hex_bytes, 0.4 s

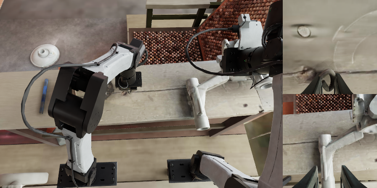R 253 422 287, -2 86 52, 100 0 3, 28. L -39 692 333, 0 100 -3, 100 0 5, 16. Camera 715, 1 91 41, 100 -2 0

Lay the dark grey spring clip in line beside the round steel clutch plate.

800800800800800800B607FD801800800800800E30
